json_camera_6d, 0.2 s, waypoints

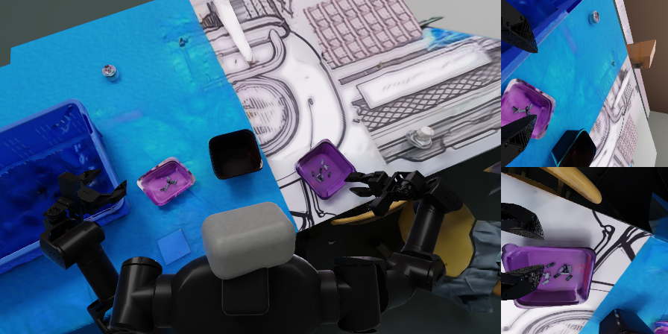R 369 66 1290, -53 3 85, -55 -77 -32, 40. L -445 24 1137, 33 -53 78, 92 36 -15, 92. Camera 1323, -1 -31 -95
{"right": {"position": [0.369, 0.066, 1.290], "rotation": [-0.642, 0.638, -0.426, -0.554, -0.770, -0.317], "gripper": 0.040}, "left": {"position": [-0.445, 0.024, 1.137], "rotation": [0.199, -0.769, -0.608, 0.923, 0.356, -0.147], "gripper": 0.092}}

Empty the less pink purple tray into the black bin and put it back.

{"right": {"position": [0.371, 0.066, 1.290], "rotation": [-0.643, 0.637, -0.426, -0.560, -0.770, -0.307], "gripper": 0.040}, "left": {"position": [-0.445, 0.024, 1.137], "rotation": [0.199, -0.769, -0.608, 0.923, 0.356, -0.147], "gripper": 0.092}}
